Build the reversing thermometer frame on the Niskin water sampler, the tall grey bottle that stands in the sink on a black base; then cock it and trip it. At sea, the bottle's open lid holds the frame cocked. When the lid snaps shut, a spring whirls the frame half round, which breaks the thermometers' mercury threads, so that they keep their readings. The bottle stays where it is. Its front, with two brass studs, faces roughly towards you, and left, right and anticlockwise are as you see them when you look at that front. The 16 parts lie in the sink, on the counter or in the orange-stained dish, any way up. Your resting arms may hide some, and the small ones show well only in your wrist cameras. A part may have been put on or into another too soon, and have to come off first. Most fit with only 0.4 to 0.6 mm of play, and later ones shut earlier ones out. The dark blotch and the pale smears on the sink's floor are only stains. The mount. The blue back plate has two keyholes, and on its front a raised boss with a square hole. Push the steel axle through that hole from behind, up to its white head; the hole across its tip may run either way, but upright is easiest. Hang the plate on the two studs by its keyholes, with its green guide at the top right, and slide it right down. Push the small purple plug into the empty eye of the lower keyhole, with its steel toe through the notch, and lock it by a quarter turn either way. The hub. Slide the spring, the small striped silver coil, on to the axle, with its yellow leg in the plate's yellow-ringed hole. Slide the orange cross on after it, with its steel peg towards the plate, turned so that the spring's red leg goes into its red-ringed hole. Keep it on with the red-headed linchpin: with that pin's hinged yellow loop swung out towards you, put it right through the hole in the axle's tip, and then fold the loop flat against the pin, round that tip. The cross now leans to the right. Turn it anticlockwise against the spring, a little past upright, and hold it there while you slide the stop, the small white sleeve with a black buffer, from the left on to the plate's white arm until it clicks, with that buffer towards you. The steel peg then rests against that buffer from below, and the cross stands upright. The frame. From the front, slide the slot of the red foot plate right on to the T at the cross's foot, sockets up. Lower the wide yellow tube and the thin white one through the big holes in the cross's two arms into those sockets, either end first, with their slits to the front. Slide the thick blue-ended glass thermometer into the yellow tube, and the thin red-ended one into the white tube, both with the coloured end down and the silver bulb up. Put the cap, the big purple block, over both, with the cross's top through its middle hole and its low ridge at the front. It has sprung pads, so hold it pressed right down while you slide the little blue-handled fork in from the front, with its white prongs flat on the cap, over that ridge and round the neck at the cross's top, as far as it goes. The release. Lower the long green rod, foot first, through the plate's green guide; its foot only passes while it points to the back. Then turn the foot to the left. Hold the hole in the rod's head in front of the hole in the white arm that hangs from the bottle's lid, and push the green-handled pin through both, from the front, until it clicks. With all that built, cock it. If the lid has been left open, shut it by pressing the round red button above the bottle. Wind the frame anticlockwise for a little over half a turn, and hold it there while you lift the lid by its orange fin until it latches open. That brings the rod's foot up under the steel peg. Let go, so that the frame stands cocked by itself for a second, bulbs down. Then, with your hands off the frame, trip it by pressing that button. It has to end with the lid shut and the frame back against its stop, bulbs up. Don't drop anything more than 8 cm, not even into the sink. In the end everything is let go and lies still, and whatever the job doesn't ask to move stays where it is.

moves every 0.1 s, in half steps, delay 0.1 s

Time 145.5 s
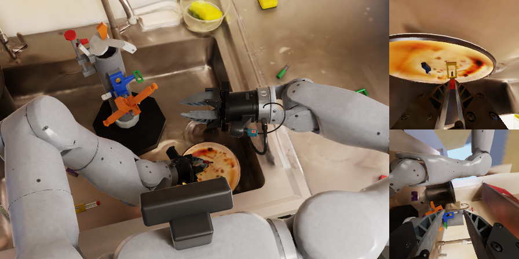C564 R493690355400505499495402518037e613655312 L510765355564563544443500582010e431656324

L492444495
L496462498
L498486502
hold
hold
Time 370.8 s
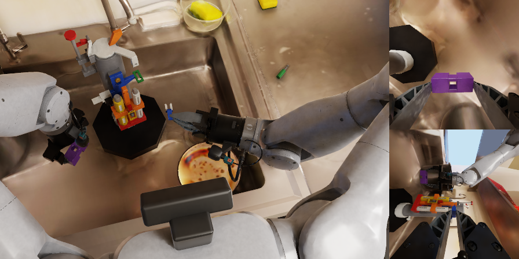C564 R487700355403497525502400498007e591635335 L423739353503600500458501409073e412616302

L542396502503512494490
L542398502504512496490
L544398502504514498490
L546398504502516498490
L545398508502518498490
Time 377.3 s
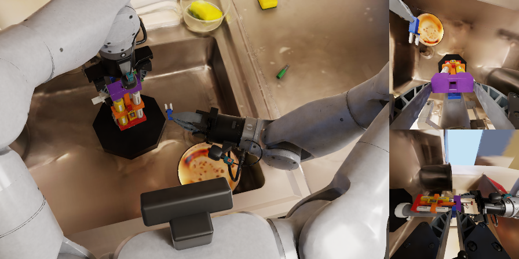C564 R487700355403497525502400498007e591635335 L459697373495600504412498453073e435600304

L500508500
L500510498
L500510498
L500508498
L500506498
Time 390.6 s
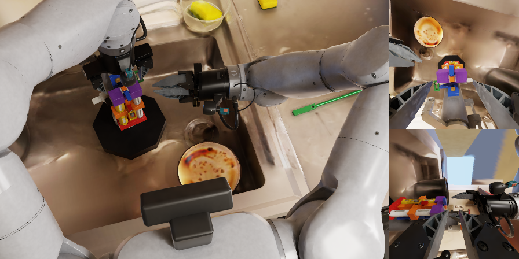C564 R479686368401496490504400502025e579631341 L460688372495600502411496454080e436599303

R508480505 L501480506
hold
hold
hold
R500506502e500500500
R503512512501504494500e502500500
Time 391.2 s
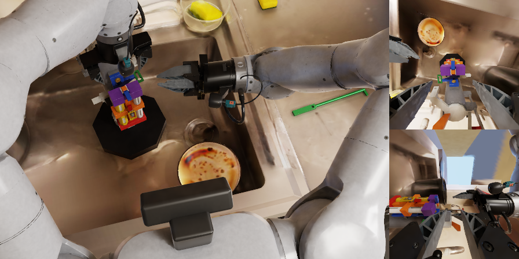C564 R480684369401496490504400501027e581627339 L460685373495600504411497454080e436597301

R508524525499510488500e502498498
R515530539499514484500e502496496
R520540548500516480500e502496496
R529548559498520476500e504496496
R541556566496524472500e505494494
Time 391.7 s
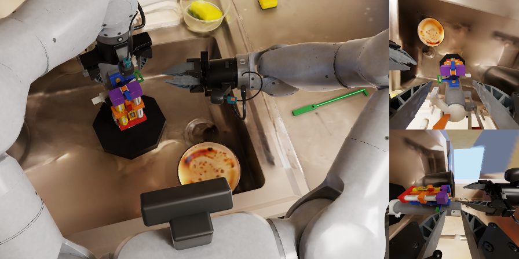C564 R484694378401513502487401504027e582626338 L460685373495600504411497454080e436597301

R552562573495526469500e505492494
R564564574493528465500e505492494
R576568573489528463500e507492493
R588564570487530463500e507492493
R601564565485532463500e507490491
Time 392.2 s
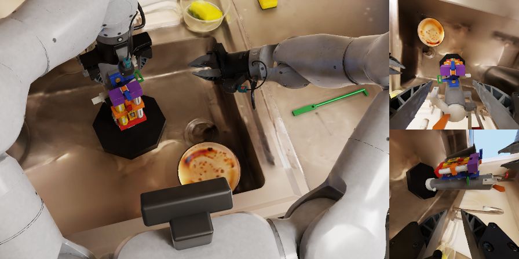C564 R502712396414545523459411519027e584624336 L460685373495600504411497454080e436597301

R610560556481532462500e509490491
R619556544479532464500e509490491
R622548531477532466500e509490491
R625542517473532468500e509490491
R622532506473530470500e507490491
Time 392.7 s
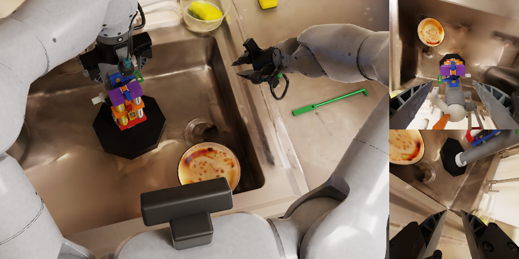C564 R533727405443576530443436552027e586622334 L460685373495600504411497454080e436597301

R617526494472528474500e507492491
R610518483470528477500e509492491
R603512473470526479500e509492491
R591504468469524481500e507492491
R581498463471522485500e507492491
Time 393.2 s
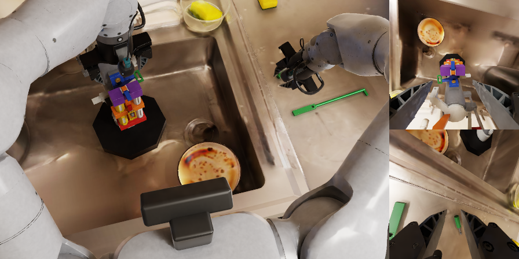C564 R562732397468594514449471581027e588620331 L460685373495600504411497454080e436597301

R570492462473520490500e507492491
R560488459475518492500e507494491
R547486462477516492500e505494492
R539486465478514494500e505496494
R530486473484510497500e505496494
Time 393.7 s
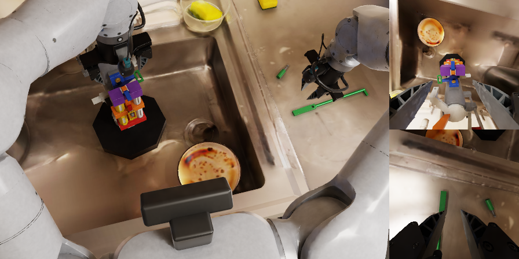C564 R575730387475597497459493591027e589619330 L460685373495600504411497454080e436597301

R524488478488508499500e502496496
R515490483490506499500e502498498
R511494491494504499500e502500498
R502496500e500500500
hold
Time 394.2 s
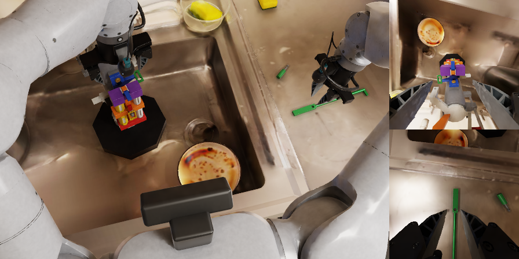C564 R578728383476597491464500593027e589618329 L460685373495600504411497454080e436597301

hold
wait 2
R492522499
R482544498
R482550494
R487546493
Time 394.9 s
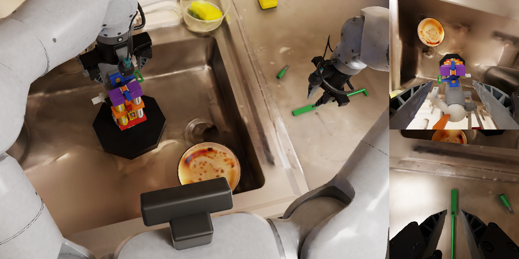C564 R576734383475597491464499593027e588620331 L460685373495600504411497454080e436597301

R492534495
R494522497
R496512500
R496508500
R498504502500500500473
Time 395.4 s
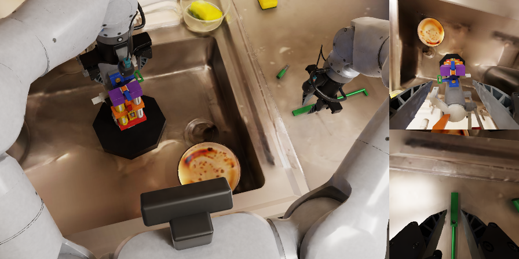C564 R575739382476597491464500593027e587623333 L460685373495600504411497454080e436597301

R498502500500500500473
R498502502500500500486
R498500502500500500487
R498500500500500500487
hold
R500486500
R500472502
R502454504
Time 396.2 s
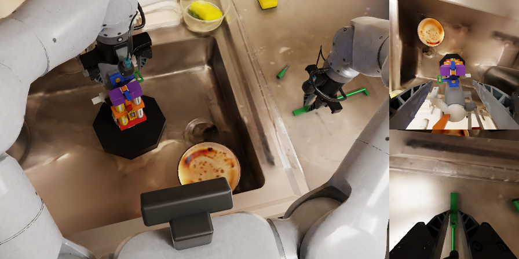C564 R575737382476597490464500593014e588622333 L460685373495600504411497454080e436597301

R502442504
R500460504
R500486504
hold
hold
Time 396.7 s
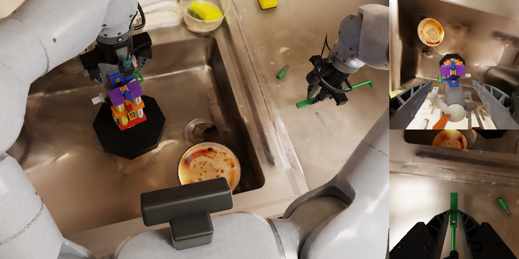C564 R575730383476597491464500593014e588617329 L460685373495600504411497454080e436597301

hold
R502464500
R506428501
R505402510
R505392510
R503432510
R501476508
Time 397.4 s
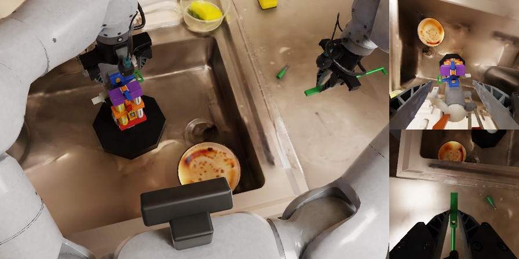C564 R577710383476597490464500593014e589611324 L460685373495600504411497454080e436597301

hold
hold
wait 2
R472504498499500508490e502502500
R399514485496500526490e501508506
R309518461490502547490e501516512
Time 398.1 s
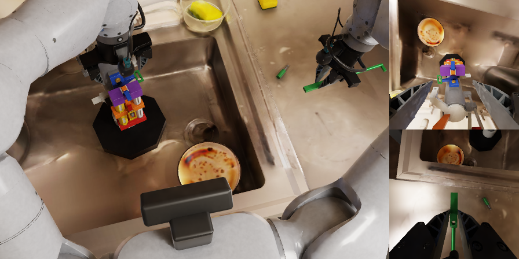C564 R562712381463592489465497594014e589611324 L460685373495600504411497454080e436597301

R245506428481504563490e500522518
R222480396470506570490e500526520
R232452372460508567490e500530522
R269432364457508559490e502530520
R319424368458506547490e503528516
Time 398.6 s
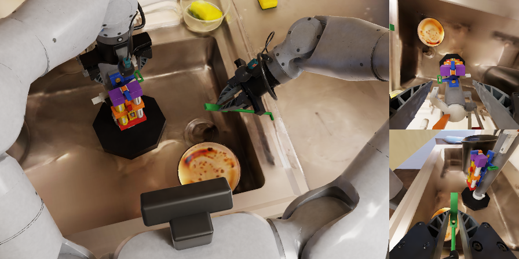C564 R498701355419552474474508596014e589616328 L460685373495600504411497454080e436597301

R373432391463502533490e503522512
R428456430476500520490e501514508
R474482472489500507490e502506504
R495496494
hold
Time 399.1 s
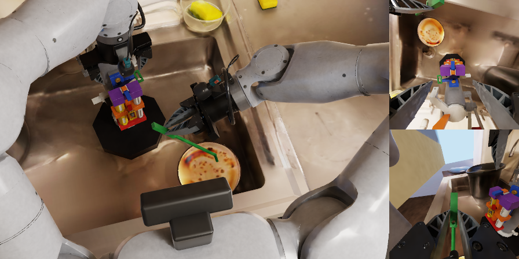C564 R485693343413538468473519595014e590620330 L460685373495600504411497454080e435597299

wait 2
L503500492511512493500
L508498483519524488500
L508492473519528486500
L510492473519530484500
L510494473521530484500
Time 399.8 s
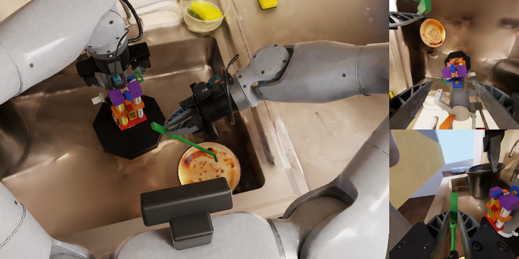C564 R484693343413537468473519595014e590620330 L461685369507598520404512476080e423596290

L510494473521528484500
L512494473519528484500
L512494473519528484500
L512494473519530484500
L512494473521530484500
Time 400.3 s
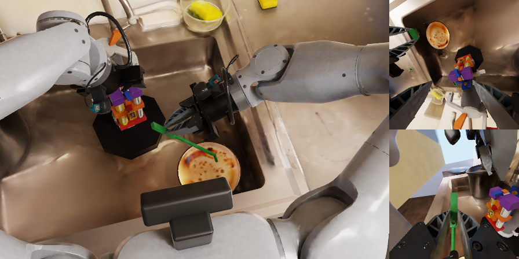C564 R484693343413537468473519595014e590620330 L463685363524591532403525503080e408602279

L510494473521528484500
L512494473519528484500
L512494473519528484500
L510496473519530484500
L510496473520530482460
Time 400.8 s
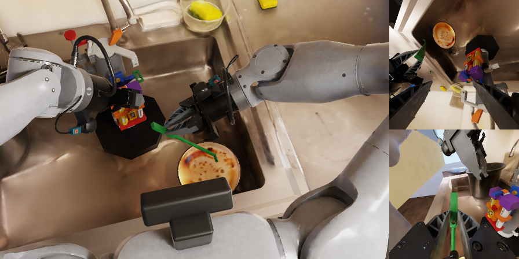C564 R484693343413537468473519595014e590620330 L466684357545580540412532535080e393617268

L508496475520528482460
L508498475519526484460
L506498476519526486479
L508496477519528484492
L506496476519528484500
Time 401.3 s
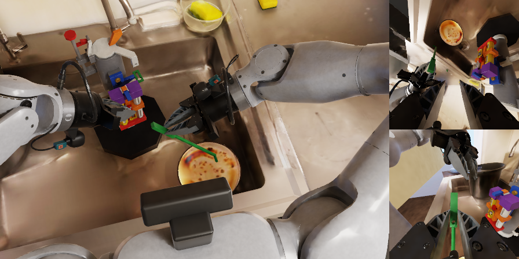C564 R484693343413537468473519595014e590620330 L469683351566565538430534563027e386633259

L504500476519526486500
L502500480517524485500
L501500488509514491500
L499500492509514491500
L503498486515520489500
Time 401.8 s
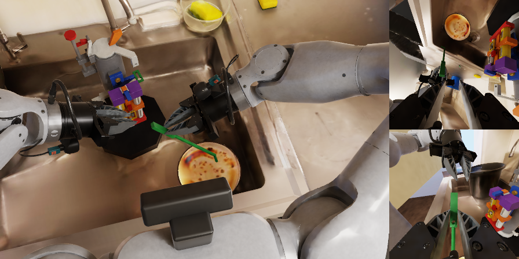C564 R484693343413537468473519595014e590620330 L471682345581551530451529582027e384640255

L499502488513516491500
L503502490511514491500
L505502492511514493500
L505506490509516493500
L505504492508512495500
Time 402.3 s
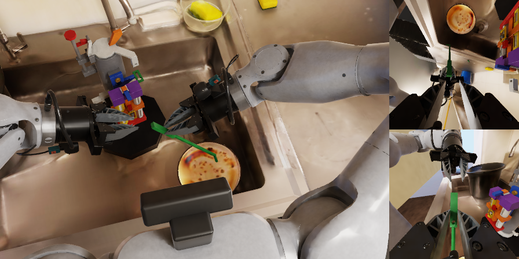C564 R484693343413537468473519595014e590620330 L472682342588542523465523591027e384641256

L504508498504506498500
L506504501
L506504501500504498500
L506504503
L506504501502502500500
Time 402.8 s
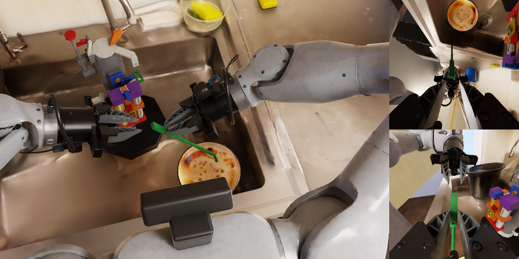C564 R484693343413537468473519595014e590620330 L474683342590540521469521593027e384639258

L506504501502502500500
L506504501502504498500
L506504501
L504504502502502500500
L506502503
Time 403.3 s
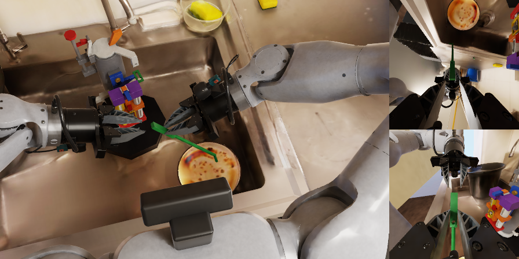C564 R484693343413537468473519595014e590620330 L476684342590538519472520594027e385638261

L506502503502502498500
L506502501
L504502500502502498500
hold
hold
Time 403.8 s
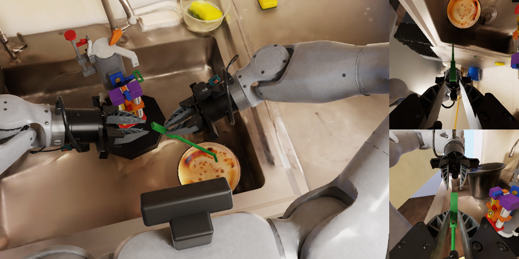C564 R484693343413537468473519595014e590620330 L477684342591537518473519595027e385637262

hold
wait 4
L506502501
L510504503
L512506501498500502500
L510504501
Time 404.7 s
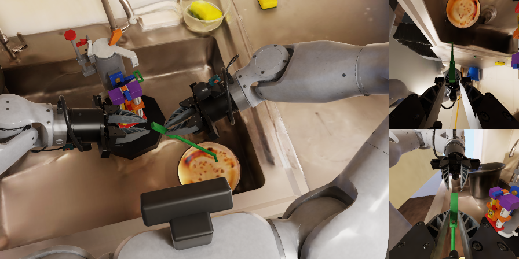C564 R484693343413537468473519595014e590620330 L478685343591537519473518595027e385637263

L510504499
L508504501
L510502499
L508502501
L508502499
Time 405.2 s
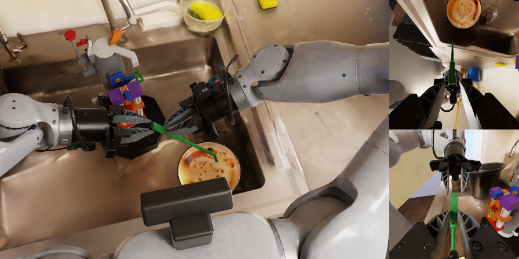C564 R484693343413537468473519595014e590620330 L480686343591538518473519595027e385636265

L506502501
L508502501
L508502501
L508502499
L508502499
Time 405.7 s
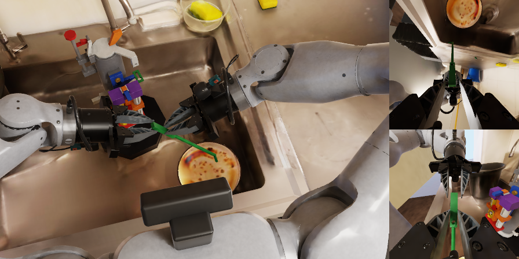C564 R484693343413537468473519595014e590620330 L481686343591538518473519594027e386635267

L508502501
L506502501
L506502501
L504500500500500500472
L504500498500500500472
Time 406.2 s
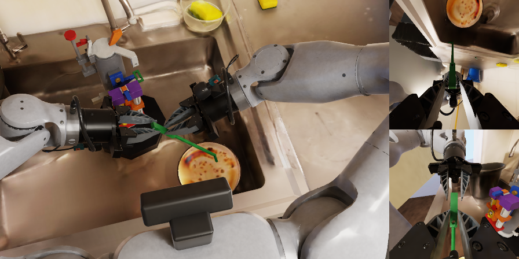C564 R484693343413537468473519595014e590620330 L483687343591538518473519595014e386635268

L502500500500500500486
L502500500500500500487
L502500498498500500487
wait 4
L502498500500500500514
L500500500500500500512
L500500500500502500509
hold
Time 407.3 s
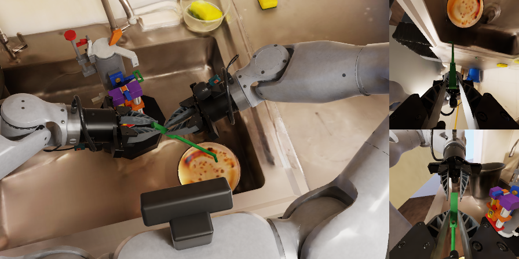C564 R484693343413537468473519595014e590620330 L483687343591538517474520595024e386635268

hold
hold
L490492501
L480486500
L472484504
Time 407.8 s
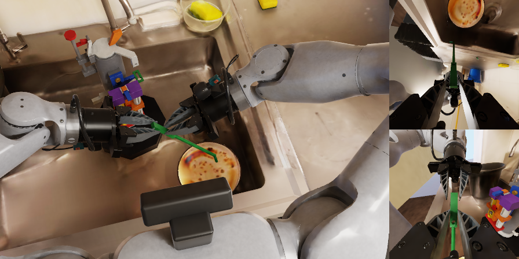C564 R484693343413537468473519595014e590620330 L482685343591538516475520595024e386635267

L472486504
L472486504
L472484504
L477482510496494500500
L485480517490492499500
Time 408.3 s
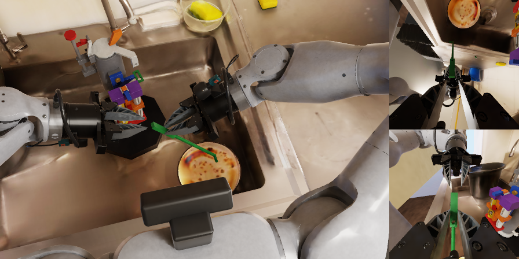C564 R484693343413537468473519595014e590619329 L475681344591538517473521594024e385635264

L490478519488494497500
L493484515492496499500
R505500488507504491490 L495494510486494499500
R508498479514508479490 L497496506476490498500
R508492479514506483490 L498500504480490498500
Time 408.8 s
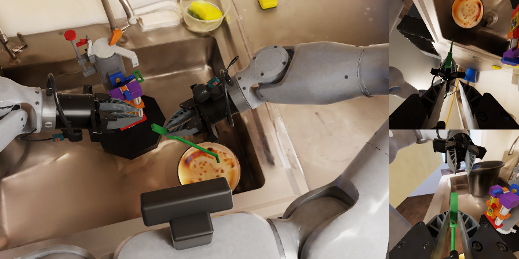C564 R485693340415546474478516596014e591615325 L474678347591538518468537587024e386634264

R509482487514506483490 L498500504478490498500
R515480493516510477490 L498500502472488498500
R508478495513506485490 L498500504480492498500
R508478499513506485490 L498500504480492498500
R514478503514510477490 L498502504474488498500
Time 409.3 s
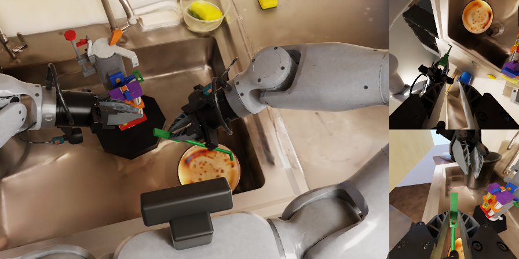C564 R488689339423562486488508599014e592606315 L474678347590539517462555574024e386632265

R510478501514506483490 L498500504480490498500
R510476505515504483490 L498500504478490498500
R512476505516508477490 L498500504472488498500
R508478505514506481490 L496502502480492498500
R505480508514506481490 L496502504480492498500
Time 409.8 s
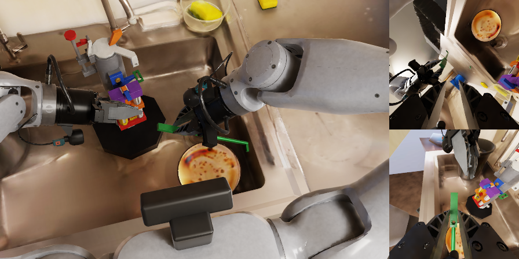C564 R490684340435576498495498600014e590598306 L474677348590540517458570557024e387631266

R507480517516510477490 L498502504472488498500
R505482512514506483490 L498502504480492500500
R501488516514506481490 L496502502480492500500
R500490524516510475490 L496500504472486498500
R498492518514504481490 L498500502480490498500
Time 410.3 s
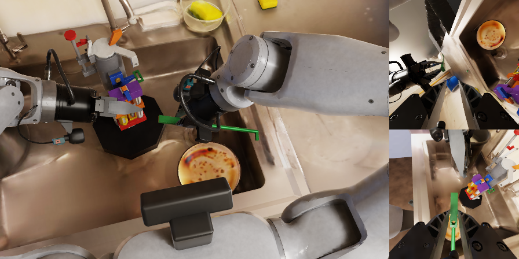C564 R491681344448585512501487599014e583591300 L473677349590541517456582537024e388628267

R496496518512504483490 L498502502482492498500e509474509
R496498524514508481490 L498502502476490498500e513466511
R494498522514506481490 L494504501478492500500
R496500520512506483490 L496502502480492500500
R496500520512506483490 L496502502480492500500
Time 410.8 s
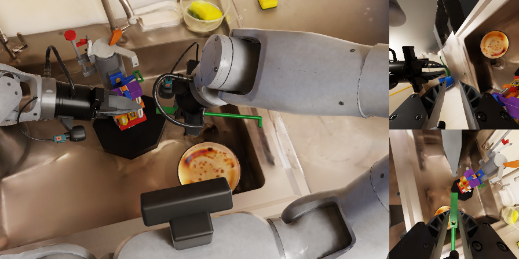C564 R490680349462590523503476597014e572585297 L473677349589542516456588517024e390623269

R494500518512506483490 L496502502482494500500
R495500514509506487490 L496502502486494499500
R497500508505502492490 L498502502478490498500e523460512
L498502502468488497500e534446519
L494504501466488499500
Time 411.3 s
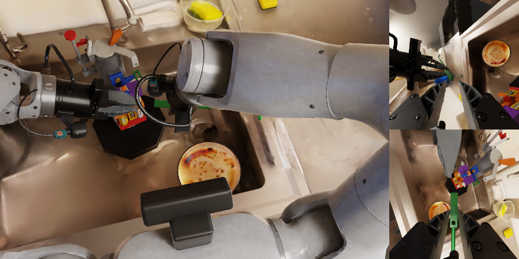C564 R489680352471591530504470595014e565583296 L473676350590542514459591495024e395616272

L494506501466486499500
L496504502466486499500
L496504500466486499500
L494504501466486499500
L494506499464486499500
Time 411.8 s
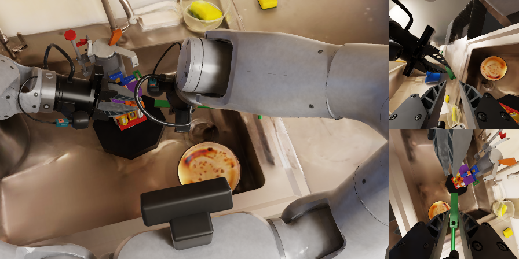C564 R489680352471591530504470595014e565583296 L473676351590543513465585461024e403606277

L498502502466486497500
L500496500466488493500
L500500500466488495500e505498508
L500500502468486495500
L500506500466486499500
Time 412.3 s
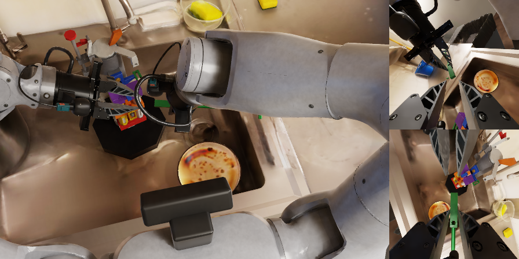C564 R489680352472591530504470595014e565583296 L473676351590542511476569432024e404606279

L500504500466486499500
L500504500466486499500e497504506
L498506500466488497500e476522496
L502496500467486491500
L502502500466486495500
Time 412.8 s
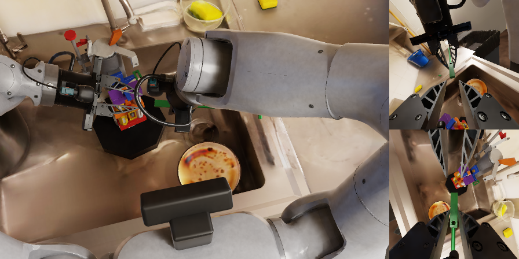C564 R489680352472591530504470595014e565583296 L474676351590542509489544411024e406604281

L504504498480492498500e480518496
L506504499492498499500e476522494
L508498499
L506502499496498500500
L506504499
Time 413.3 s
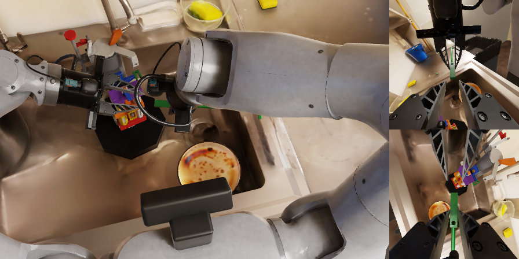C564 R489680352472591530504470595014e565583296 L475677352590542509493534406024e404607282

L508504499496498500500e490512499
L508504499e488514499
L508500499496500498500
L506502499494500497500
L506504499
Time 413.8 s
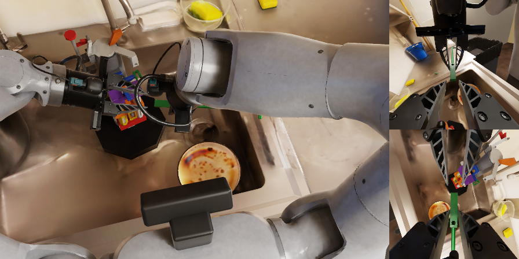C564 R489680352472591530504470595014e565583296 L477678352590542508494530405024e403608282

L504504500498498500500
hold
hold
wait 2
L504504498
L508506501
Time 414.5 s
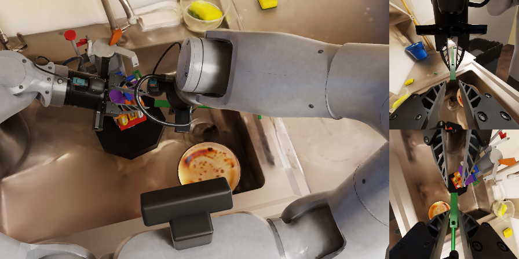C564 R489680352472591530504470595014e565583296 L478678352590542509496530405024e403608283

L510506499
L510506499
L510506499
L508506499
L508504499
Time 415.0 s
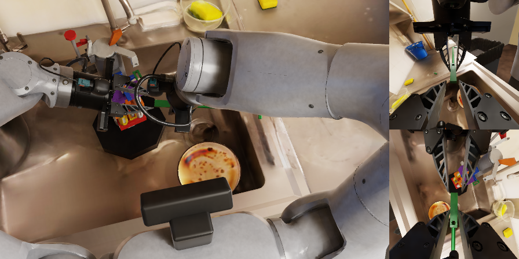C564 R489680352472591530504470595014e565583296 L480680352590542509496530405024e404608284

L508504499
L508504499
L506504499
L506504499
L508504499
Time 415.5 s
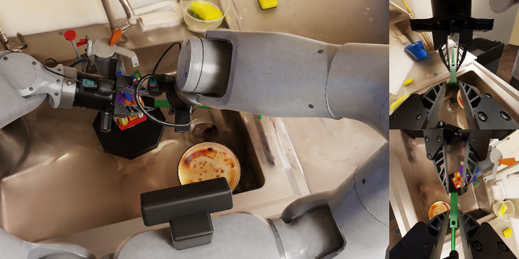C564 R489680352472591530504470595014e565583296 L481680352590542509496530405024e404608285

L510504499
L508504499
L506502497
L506502497
L508502499
